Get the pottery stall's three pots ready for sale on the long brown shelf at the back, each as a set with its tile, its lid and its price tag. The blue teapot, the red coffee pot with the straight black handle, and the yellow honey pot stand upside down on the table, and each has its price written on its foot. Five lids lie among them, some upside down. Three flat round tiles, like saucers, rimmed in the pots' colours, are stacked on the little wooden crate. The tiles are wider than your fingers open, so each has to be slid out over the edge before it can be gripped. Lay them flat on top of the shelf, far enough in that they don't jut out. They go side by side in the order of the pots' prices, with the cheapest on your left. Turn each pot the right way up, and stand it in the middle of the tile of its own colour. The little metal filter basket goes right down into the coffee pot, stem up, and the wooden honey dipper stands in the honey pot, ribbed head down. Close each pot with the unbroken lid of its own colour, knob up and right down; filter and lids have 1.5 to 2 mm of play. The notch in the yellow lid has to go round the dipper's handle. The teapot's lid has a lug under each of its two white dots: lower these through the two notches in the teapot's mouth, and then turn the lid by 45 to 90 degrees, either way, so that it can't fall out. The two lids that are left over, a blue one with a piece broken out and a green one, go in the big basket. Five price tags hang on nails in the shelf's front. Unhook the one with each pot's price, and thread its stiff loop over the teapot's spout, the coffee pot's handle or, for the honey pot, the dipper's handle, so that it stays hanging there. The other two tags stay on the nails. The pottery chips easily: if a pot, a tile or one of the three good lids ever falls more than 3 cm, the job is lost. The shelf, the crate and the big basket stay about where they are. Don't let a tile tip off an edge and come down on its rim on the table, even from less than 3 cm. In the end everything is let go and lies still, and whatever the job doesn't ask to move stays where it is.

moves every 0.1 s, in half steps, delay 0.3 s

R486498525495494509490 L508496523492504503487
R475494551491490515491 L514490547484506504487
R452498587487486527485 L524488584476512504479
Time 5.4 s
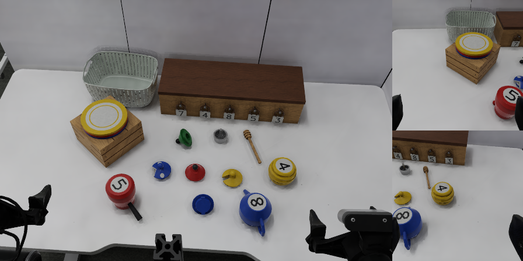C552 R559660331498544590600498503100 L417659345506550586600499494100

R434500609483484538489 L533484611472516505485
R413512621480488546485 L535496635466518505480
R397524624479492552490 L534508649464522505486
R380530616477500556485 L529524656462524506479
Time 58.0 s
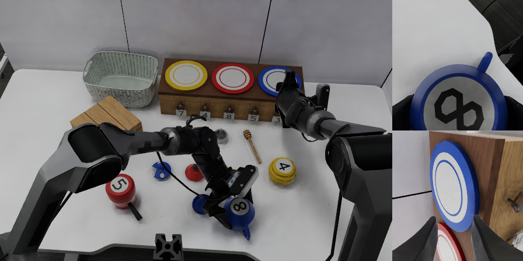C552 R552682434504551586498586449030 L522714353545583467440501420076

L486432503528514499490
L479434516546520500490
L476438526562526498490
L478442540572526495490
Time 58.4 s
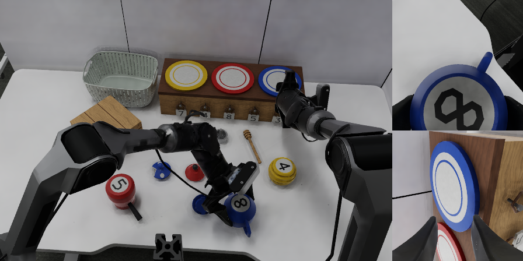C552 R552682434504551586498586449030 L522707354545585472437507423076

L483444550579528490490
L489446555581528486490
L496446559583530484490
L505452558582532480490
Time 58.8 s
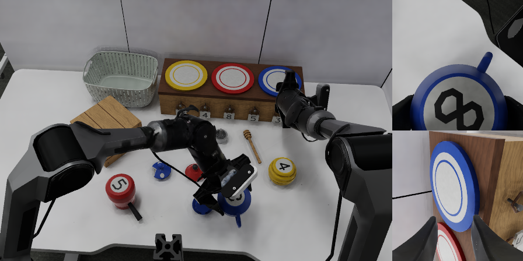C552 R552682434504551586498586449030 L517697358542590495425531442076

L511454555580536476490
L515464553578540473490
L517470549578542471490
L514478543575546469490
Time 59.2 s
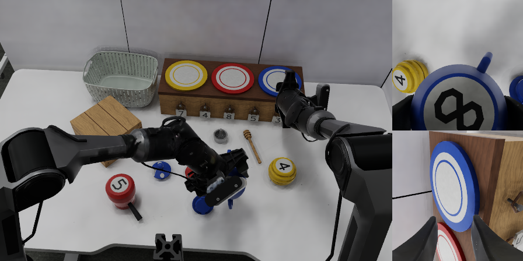C552 R552682434504551586498586449030 L516691367549585520420553471076

L510482539571550467490
L495480533567556466490
L482476524563562464490
R480488482492492503517 L463468508555568467490
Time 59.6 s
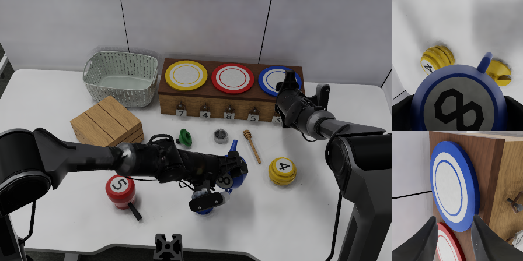C552 R552682434504551586498586449030 L518690374565567536425565514076

R460476464484482505517 L447460497551572469490
R437464432473468511526 L430458485544570480490
R421460405465460513519 L419458476541566488490
R410464382462448518526 L429464477530552495490
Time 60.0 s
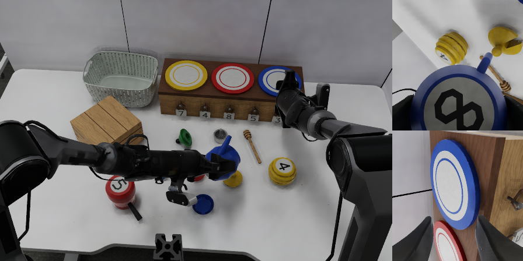C552 R551680433502553585499585447042 L513688380584545529447563556076

R405470370458442520518 L444474477522542498490
R393482368460432528526 L468482479510526499490
R389494370461430536519 L486486483504514496490
R387496368466430541511 L499484488499508494490
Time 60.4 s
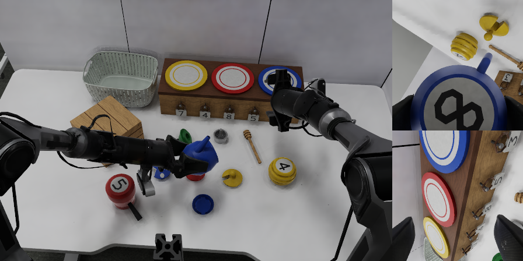C552 R538672418479565573507575434076 L501683379592538510471550582076

R383494364468430543500 L501486490497506492490
R399486369474438539500 L501486490497504492490
R414478378477444536500 L501486490497504492490
R438476401483458528500 L501490492497504494490
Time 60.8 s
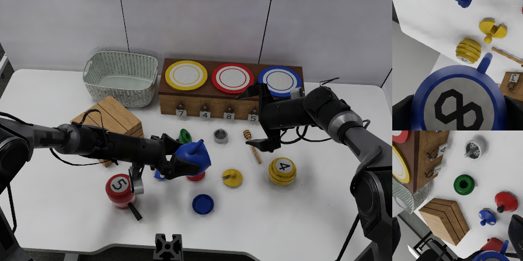C552 R518671394440570540523562425099 L499682377592539505476546585076

R455478424486470521500 L502494496
R474484454491482515500
R484488475495490511500
R489492489497496506500
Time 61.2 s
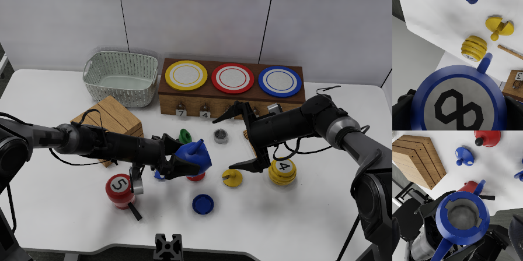C552 R508668378423562516532559426099 L499680376593536502479548585076

R491492493496498504500
R491494493496498504500
R493494495
R496496496
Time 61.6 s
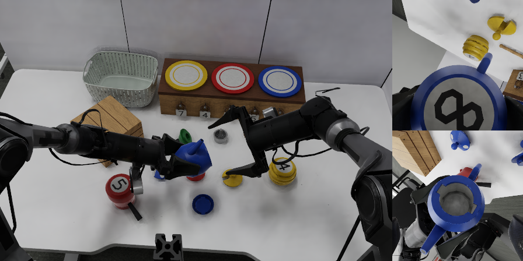C552 R506667375422561513534558426099 L499680376593536502480548585076

hold
hold
hold
hold
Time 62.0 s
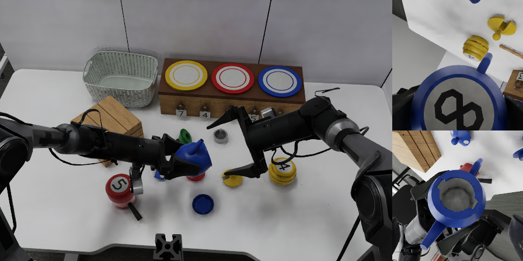C552 R506667375421560511533558426099 L499680376593536502480548585076

R492506499
R484510498500500502500
R472520499
R464530503498504500500
R461538508
R463540510
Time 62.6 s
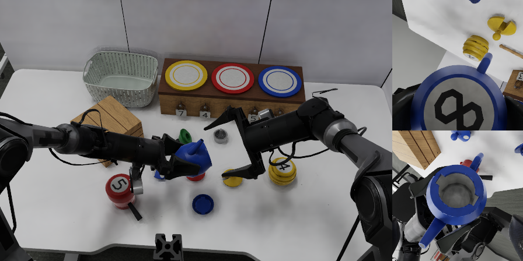C552 R504667374420559510533558425099 L499680376593536502480548585076

R475532510
R481530510
R483528510
R483528508
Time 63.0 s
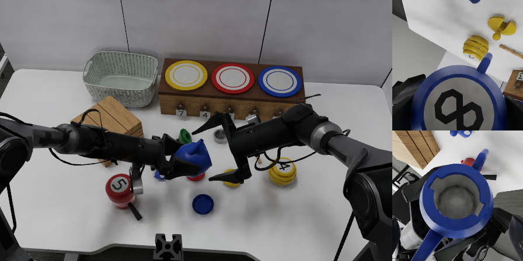C552 R497670373419558510532557424099 L499680376593536502480548585076

R489522507
R491520507
R491522507
R489522509
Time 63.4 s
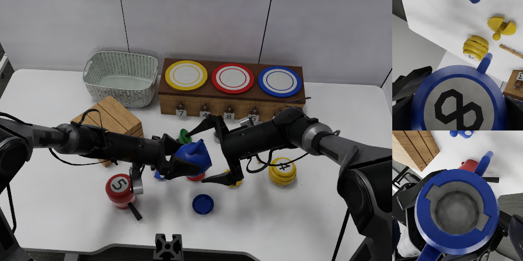C552 R493673374419558510532557424099 L499680376593536502480548585076

R493520509
R495518509
R495516509
R497514508
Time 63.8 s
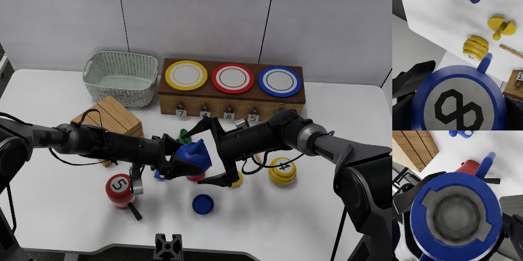C552 R491675374419558510532557424099 L499680376593536502480548585076

R499514508
R501512508
R501512508
R503510508504500498460
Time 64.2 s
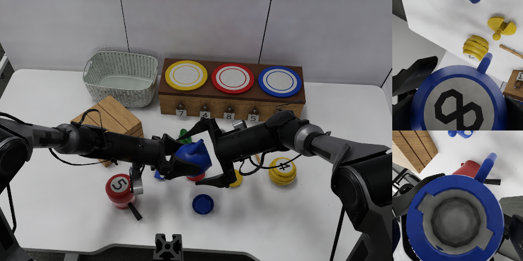C552 R490676374419558510531557424099 L499680376593536502480548585076

R503510508502500498460
R503508506502500498460
R503506506502502500460
R502504504502500500460
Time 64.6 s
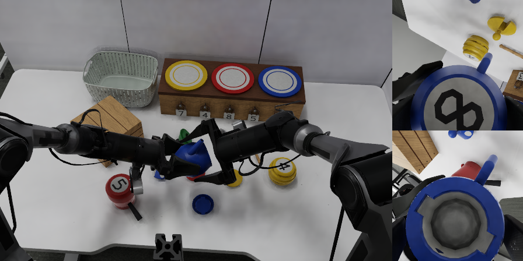C552 R490676374420558510532557424081 L499680376593536502480548585076

R502504504502500500460
R502502504
hold
hold
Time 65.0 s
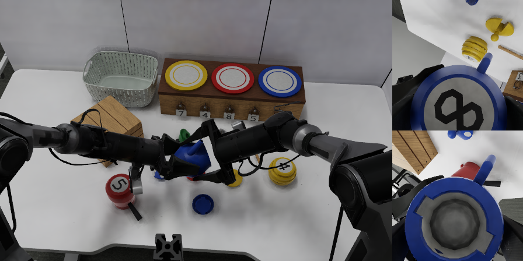C552 R490677374419558510532557424076 L499681376593537502480547586076

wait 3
L500498500498500500526
L500498500498500500526
L500498498500500500521
R497492494 L496508498504500504500
R495490492 L472504499507500505500
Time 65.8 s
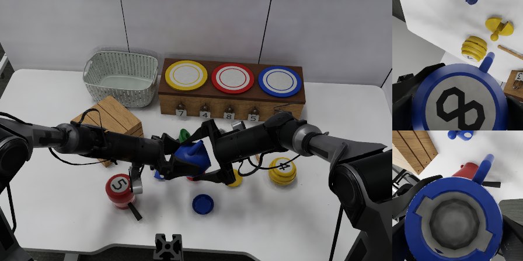C552 R490678375420559511532558425076 L499680376593535502480549585088

R495492492 L449496497507502505500
R495492492 L427488493505500506500
R495492492 L414484486503500506500
R495492492 L413482474503494506500
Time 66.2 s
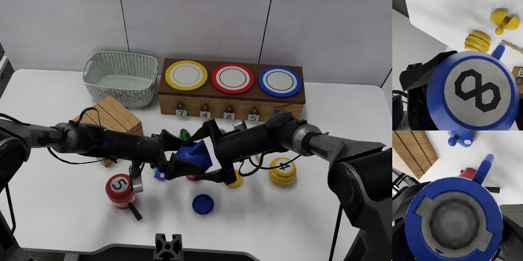C552 R491678376420559512532558425076 L497677377594534503480549585099

R497494494 L416484464504490504500
R498494498 L434492464502488504500
L451498469502488504500
L472506481500494504500
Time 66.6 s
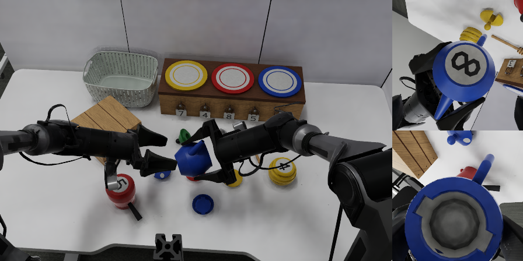C552 R490678375420559511531557424076 L483671375594534508476546585099

L485510487
L491514495
L493514495
L495514494
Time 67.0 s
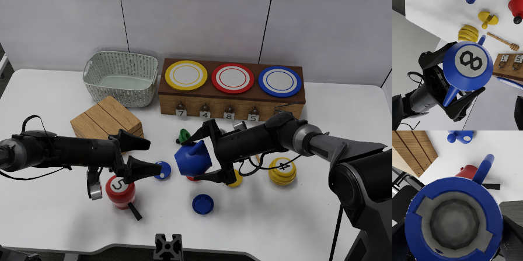C552 R490678375420559511531557424076 L478669372593533513472545585099

L495514494
L495512494
L498508498
R516506523509498489490 L498506500
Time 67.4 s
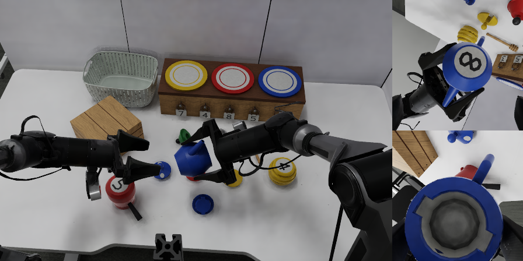C552 R490678375420559511531557424076 L477670371593533513472545585099

R532514545516498480490
R556518579527494467490
R576524605534494459490
R598518625539494448490
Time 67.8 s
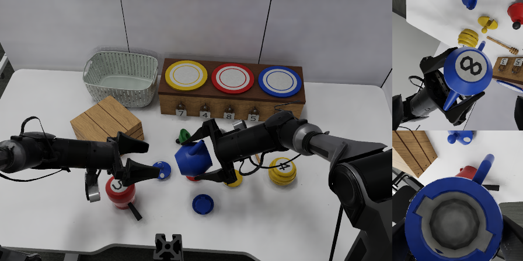C552 R491677376421560511534558426076 L477670371593534512472545585099

R611508632541494442490
R623490631540494438490
R630478624536494436490
R634468616532498435490
